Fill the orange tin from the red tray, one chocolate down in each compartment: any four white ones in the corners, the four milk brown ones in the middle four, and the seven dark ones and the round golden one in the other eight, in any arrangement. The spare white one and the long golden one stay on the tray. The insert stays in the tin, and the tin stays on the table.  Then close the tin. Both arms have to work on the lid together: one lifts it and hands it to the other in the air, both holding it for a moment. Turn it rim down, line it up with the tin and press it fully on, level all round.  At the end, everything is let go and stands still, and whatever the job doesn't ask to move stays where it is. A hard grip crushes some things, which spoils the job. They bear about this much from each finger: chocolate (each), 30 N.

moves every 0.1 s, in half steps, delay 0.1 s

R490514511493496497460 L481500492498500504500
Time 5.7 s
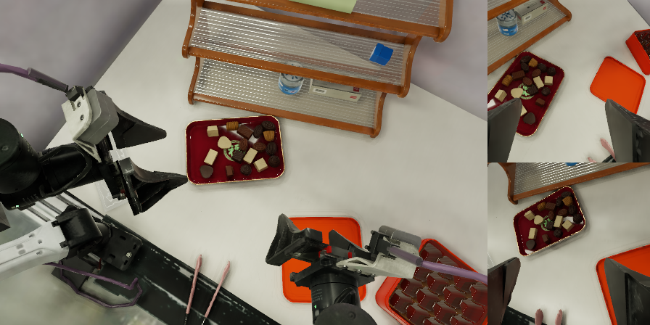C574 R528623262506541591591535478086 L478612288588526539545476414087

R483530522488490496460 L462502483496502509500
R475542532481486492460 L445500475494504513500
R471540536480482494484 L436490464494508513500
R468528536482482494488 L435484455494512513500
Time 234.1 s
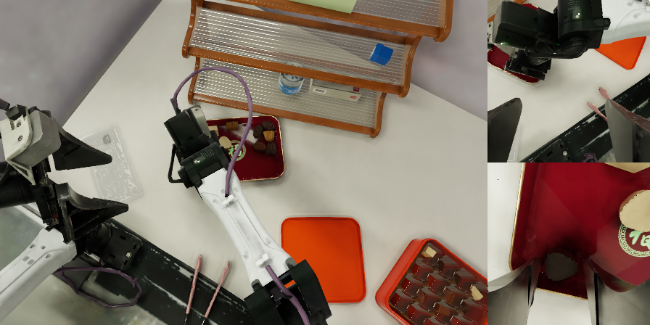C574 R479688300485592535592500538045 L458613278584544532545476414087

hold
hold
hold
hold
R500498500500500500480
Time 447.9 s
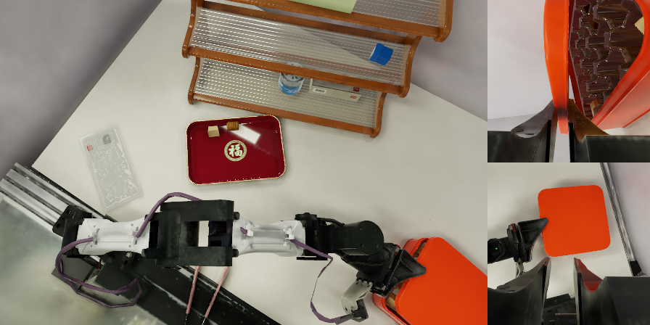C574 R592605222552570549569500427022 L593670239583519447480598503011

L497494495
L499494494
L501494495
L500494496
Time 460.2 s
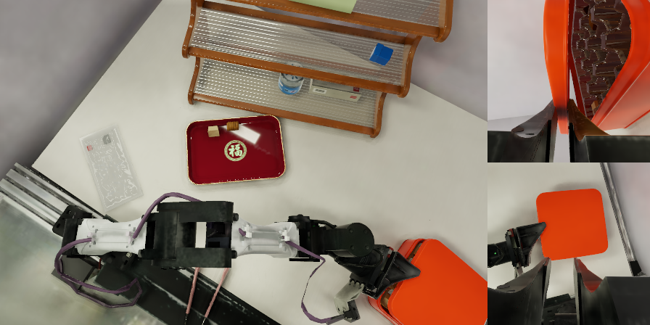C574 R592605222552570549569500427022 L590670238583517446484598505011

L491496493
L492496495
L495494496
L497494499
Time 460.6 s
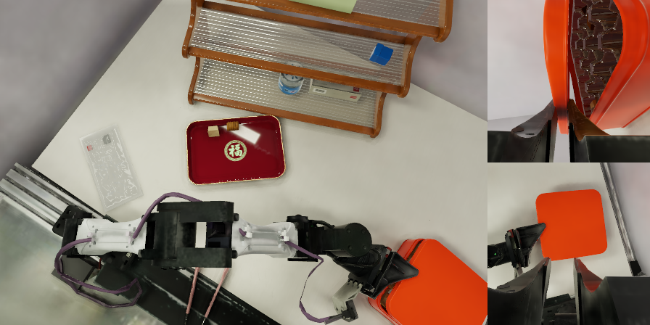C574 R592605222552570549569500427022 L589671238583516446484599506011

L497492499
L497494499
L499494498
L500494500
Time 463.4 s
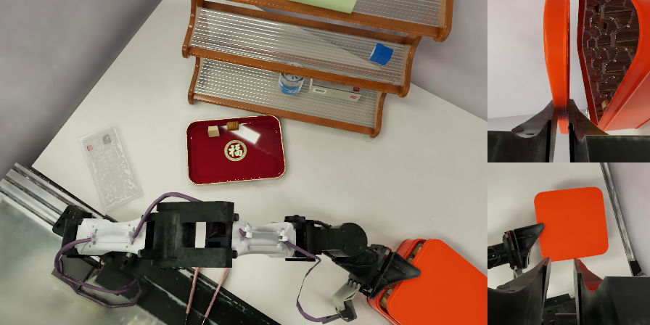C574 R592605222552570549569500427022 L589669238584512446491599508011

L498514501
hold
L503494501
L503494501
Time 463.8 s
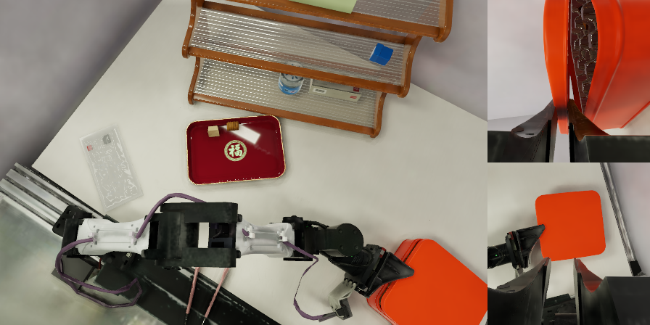C574 R592605222552570549569500427022 L588673238583513446490599508011

L503494501
L502494499
L501494502
L502494499
L502494499
L503496501
L502496499
L501496502
L500496500
L500496500
L502496499
L501496502
L501496502
L500496500499500498514
L501496502
hold
L501496502500500500492
L501498502500500500491
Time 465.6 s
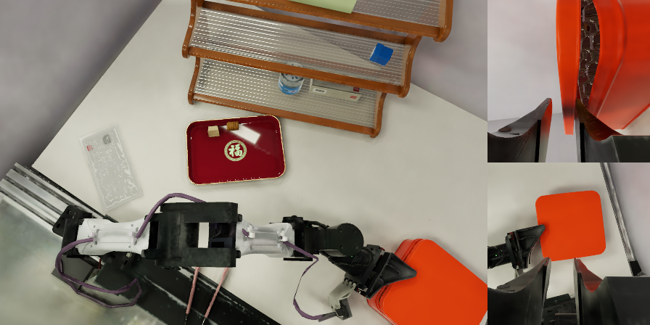C574 R592605222552570549569500427022 L588672238583513446490599508023

L501500502500500500493
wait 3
L496502505
L492504510
L492504510
L486504511
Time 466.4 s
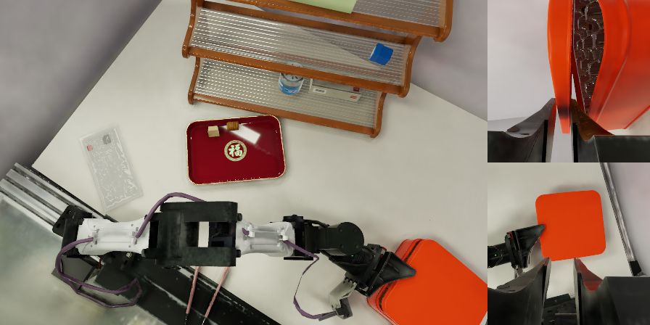C574 R592605222552570549569500427022 L588672238583512445491599508016

L481506511
L481508507
L479502508
L479494508
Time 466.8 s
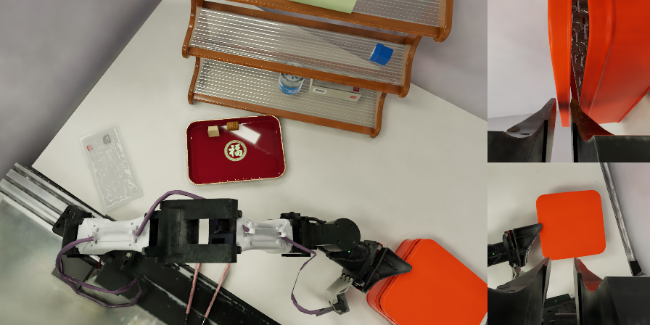C574 R592605222552570549569500427022 L587674240583513446490599508016

L480492505
L480486505
L478482506
L481476504
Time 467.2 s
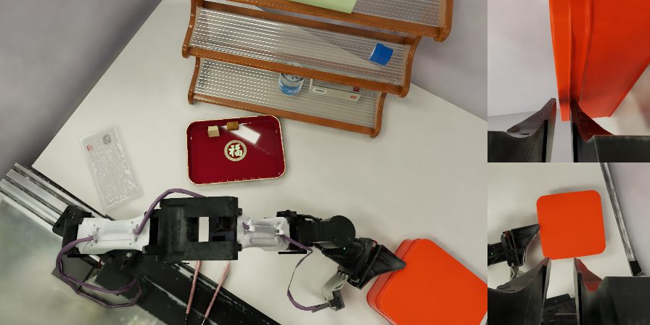C574 R592605222552570549569500427022 L585676242583514446488599508015

L481472507
L481470507
L480478505
L484480500
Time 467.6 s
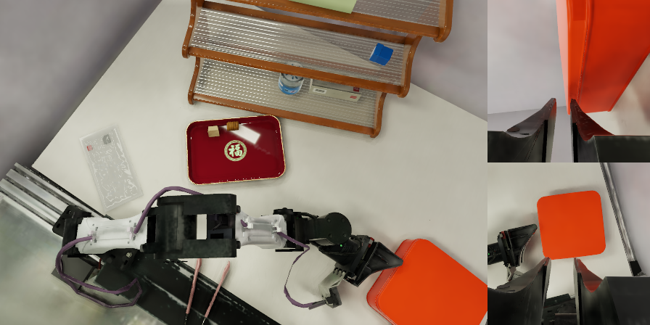C574 R592605222552570549569500427022 L584675243583513446489599507015

L487482498
L488482496
L488482496
L488484496
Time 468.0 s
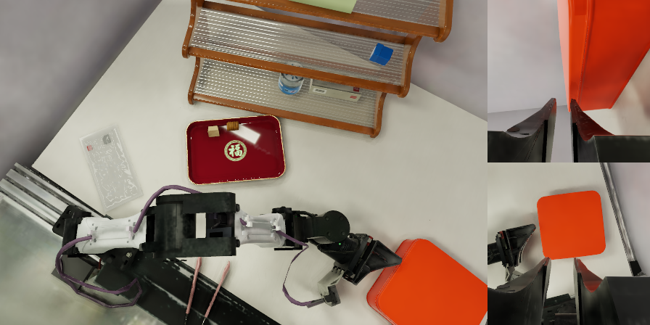C574 R592605222552570549569500427022 L583675244583513446490599507015

L491482496
L495488496
hold
L499508498
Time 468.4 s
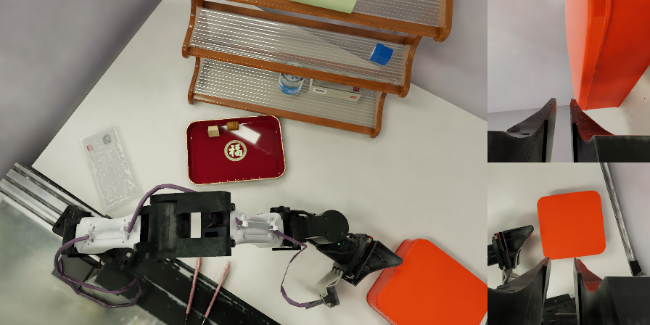C574 R592605222552570549569500427022 L582672244583512446491599507015

L499512498
L499510498
L499510498
L499510498
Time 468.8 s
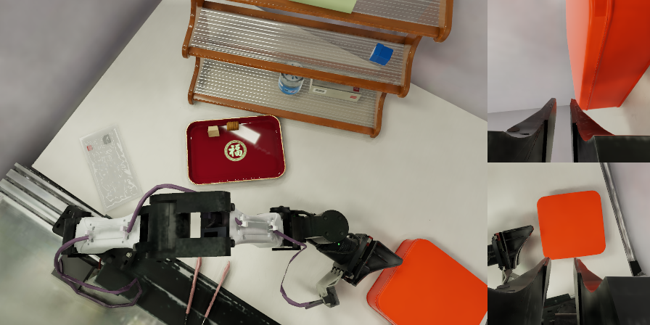C574 R592605222552570549569500427022 L582672243583512446491599508015

L500508500
L500508500
L500508500
L500508500
L500508500
L500508500
L500506500
L500508500
L500506500
L500506500
L500506500
L500506500
R505522504494500506500 L487500510
R509546507490502511500 L474496523
R515574510485504518500 L457484533
R522594513483506522500 L451454546
R525596515483506522500 L454412548502498487540
R526592517485508521500 L461388544501500483540
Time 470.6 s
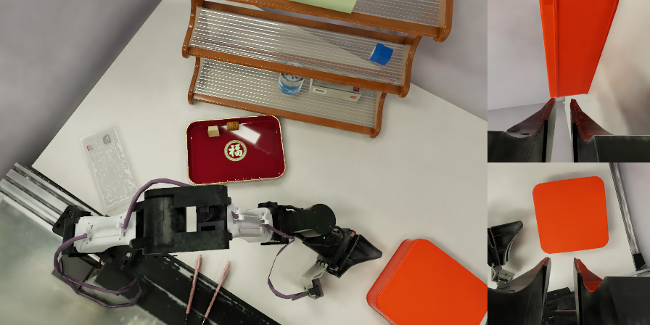C574 R593615223546578543568500427022 L574679248582519446482598507021

R526588517486508520500 L462388537503502482540
R526588517486508520500 L460402531502504485533
R525590515486508520500 L457420533503504489529
R524592513484508519500 L455428534502502492516
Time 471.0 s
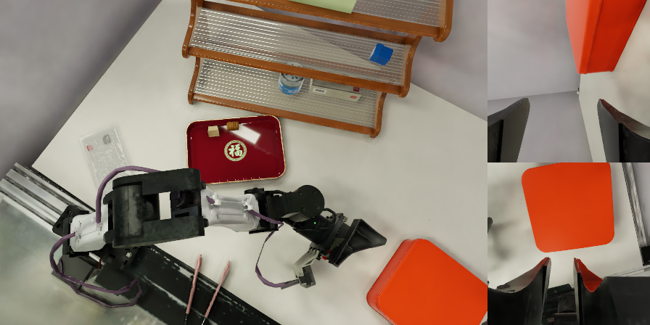C574 R596629225538586534566500425022 L569666254583515447487599508078

R524592513484508519500 L455432534501502495500
R523592512484510519500 L456434531
R522592510485510521500 L469448519
R520590509484510519500 L482466509
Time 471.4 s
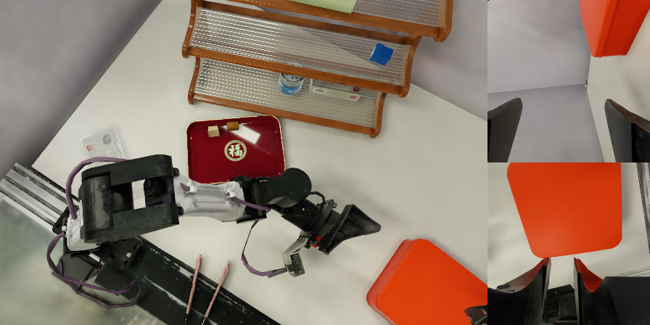C574 R599643228529592525565501424022 L562658260584514447489599508086

R519590508485510518500 L491482501
R516590507485508518500 L493494497
R510566501489508513500 L495492499
R506560499492506510500 L495490499
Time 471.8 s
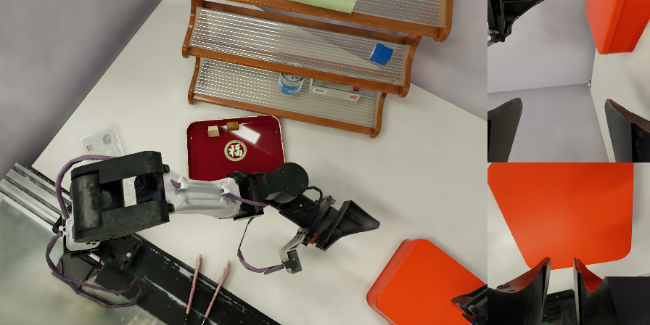C574 R602656229520596517563501422022 L561656261583513446489599508086

R503554498494506506500 L496490500
R500556496494504506500 L498486501
R500550496494504506500 L498488501
R499544494496504505500 L499492503
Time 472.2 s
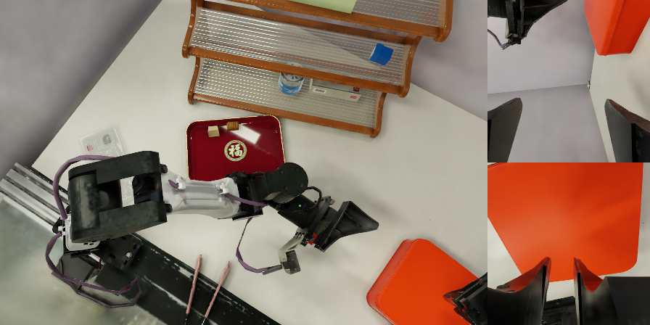C574 R603663230518597515562501421022 L561656260583513446489599508086

R499538494497504502500
R498536492497504502500
R497534490496504505500
R497532490496504505500
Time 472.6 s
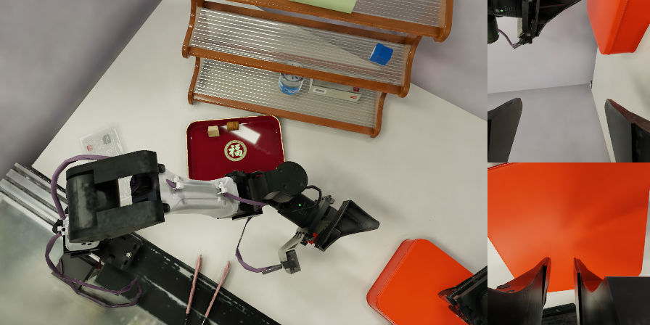C574 R604667231518597515562501421022 L561655261583513446490599508086

R497532490496504505500
R494534490496504505500
R491528489496504505500
R491522489496504505500
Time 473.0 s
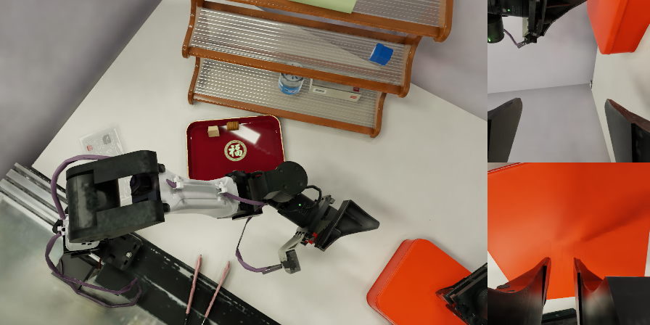C574 R604670231518597515561501421022 L561655261583513446490599508086

R492516491496504505500
R492514491496504505500
R491514489494504506500
R491512489494502506500
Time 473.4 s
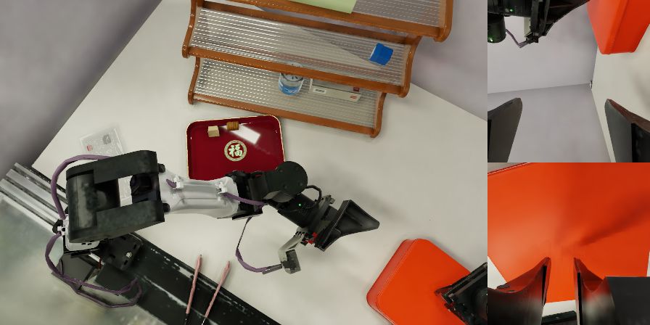C574 R604671231519597516561501421022 L561655261583513446490599508086

R492510491496502505500
R495504491
R496502493
R497498495
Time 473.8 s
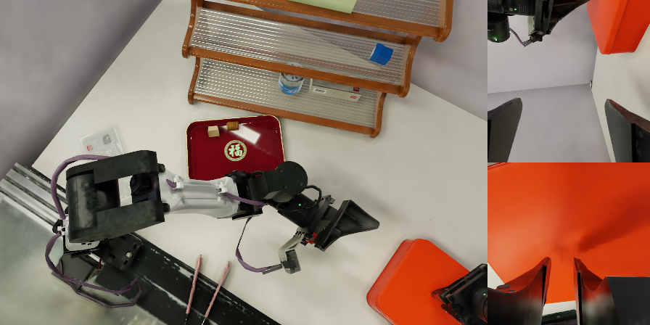C574 R604672230517598514560501420022 L561655261583513446490599508086

R496498498
R496498498
hold
hold
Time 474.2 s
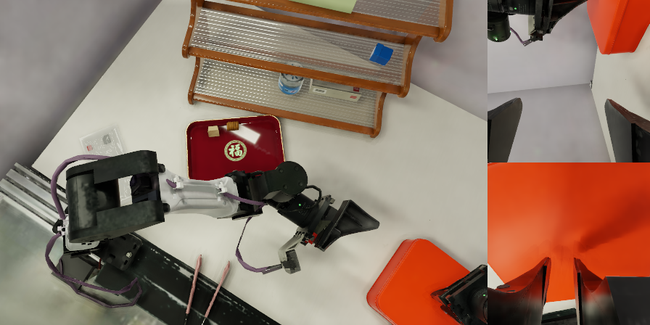C574 R603673229516598513560501420022 L561655261583513446490599508086

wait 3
R501504502
R499510503
R499512503
R502516503
R506516506502498496500
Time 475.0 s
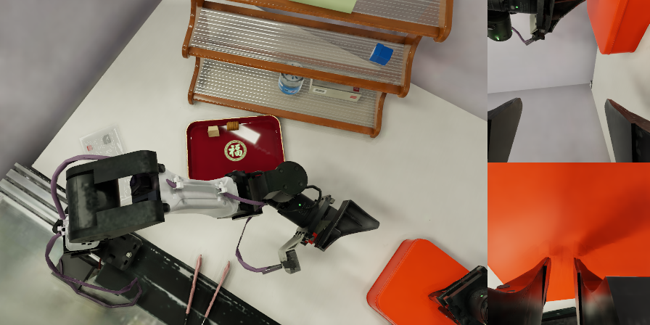C574 R602674229515598512560501420022 L561655261583513446490599508086

R507514508
R507518508
R510518508
R510516508
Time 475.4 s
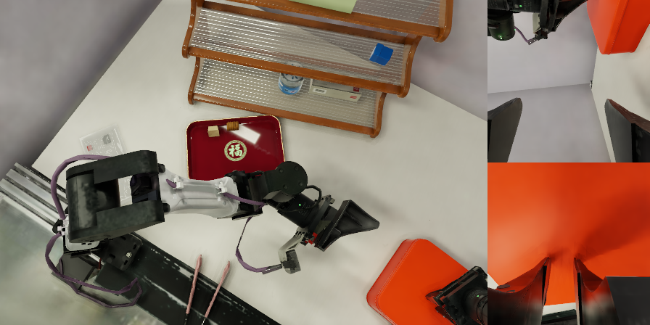C574 R602675228515598512560501420022 L561655261583513446490599508086

R510522508
R510528508
R500500500500500500500
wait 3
R504502500
R512502500
R516502500
R520502502
R524504502
R526506505
R529506506
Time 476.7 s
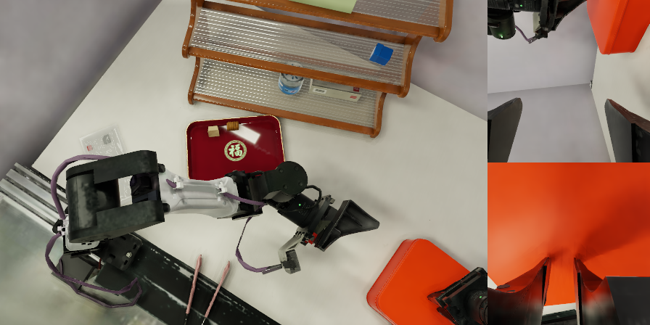C574 R603675228515598512559501419022 L561655261583513446490599508086

R530506507
R527506507
R523508507
R521508508
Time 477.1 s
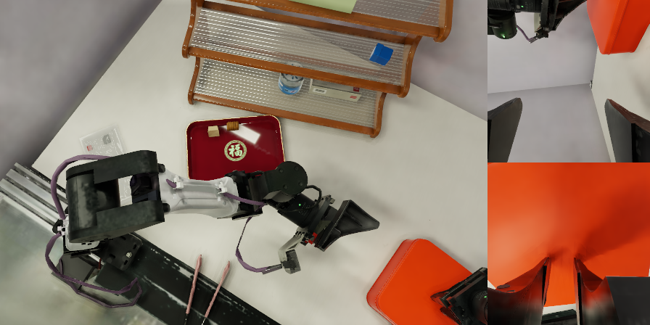C574 R605675228514598512558501419022 L561655261583513446490599508086

R520508509
R500500500500500500500
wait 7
R496482500
R490462499
R477446497502502499500
R469430500502506496500
R464432506505512490500
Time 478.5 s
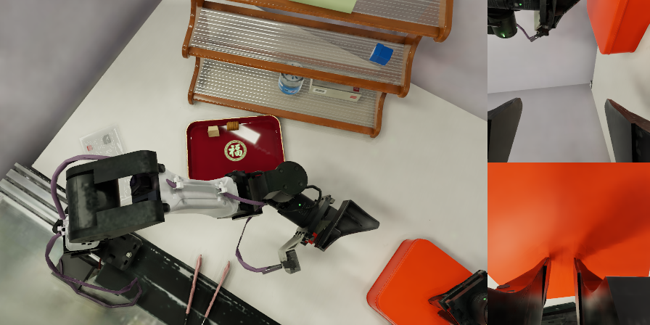C574 R602674226511599510557501418022 L561655261583513446490599508086

R455446511506516487500
R450466507506520487500
R445482498503524489500
R441494491501528490500
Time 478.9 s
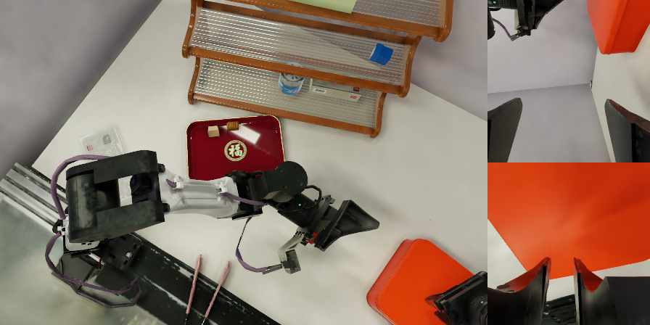C574 R595666228517598513552502415022 L561655261583513446490599508086

R441496491500530488500
R442496493502530487500
R441494491502532487500
R443494490502534487500
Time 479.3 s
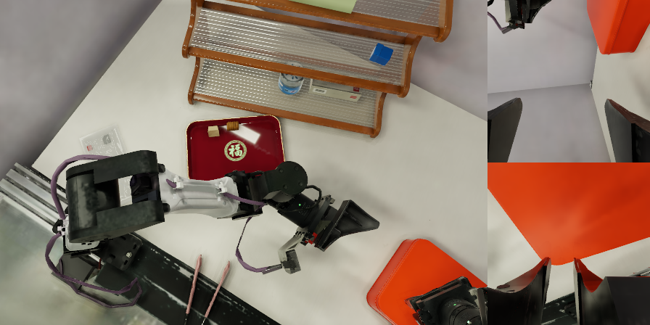C574 R585666227521597511543501410022 L561655261583513446490599508086

R442496488502536487500
R443498487500536488500
R445498486499536487500
R450500486499536487500
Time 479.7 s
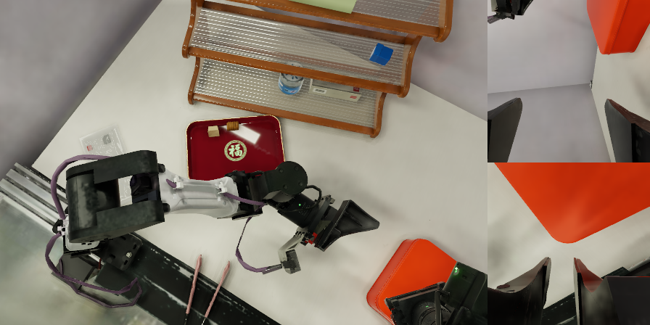C574 R574665227527596510530501405022 L561655261583513446490599508086

R453502484499534487500
R459514483499534487500
R462522483501534486500
R475540485500528488500
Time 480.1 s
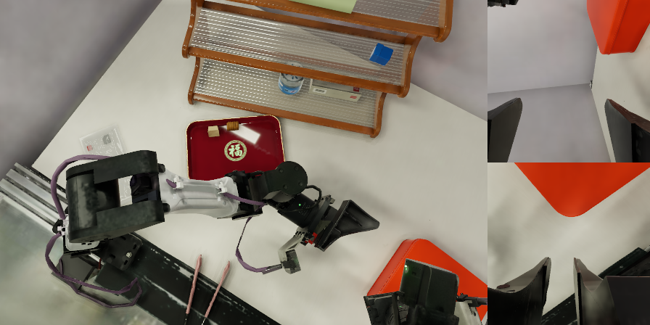C574 R566666226530595507520500402022 L561655261583513446490599508086

R488546488500522488500
R503544493503516489500
R508532505505510490500
R509526511505504490500
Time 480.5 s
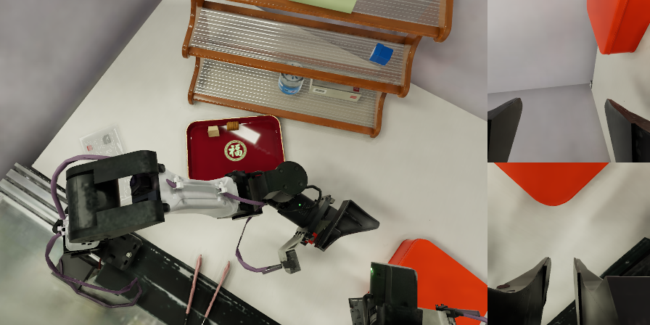C574 R562673223532595501510498401022 L561655261583513446490599508086

R509522511505502490500
R510522508504500491500
R509522507502500492500
R509520507500498493500
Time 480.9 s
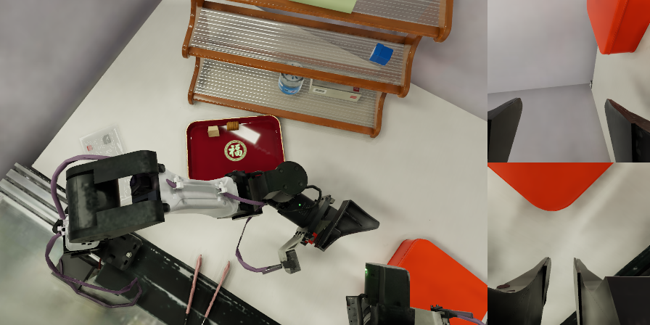C574 R562677223533594503508500400022 L561655261583513446490599508086

R509520507500498493500
R509520504499498491500
R509514504499498491500
R509508504499498491500
